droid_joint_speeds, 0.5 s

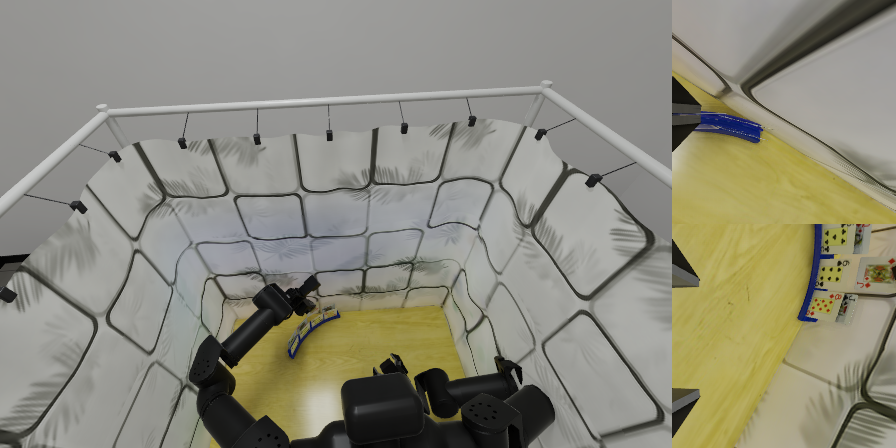R joints -50 -61 104 -140 -60 14 -67, 309 -104 139, 79 23 -57, 44 -86 25, 75. L joints -70 47 -71 -95 45 58 -27, 550 160 185, 32 -40 -86, -86 -51 -8, 2. Camera -64 75 1297, 70 -4 -72, -9 -100 -3

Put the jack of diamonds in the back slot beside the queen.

[0.03, -0.14, 0.03, 0.00, 0.10, -0.07, 0.11, 0.30, 0.08, -0.03, -0.04, 0.09, -0.06, -0.13, 0.03, 1.00]
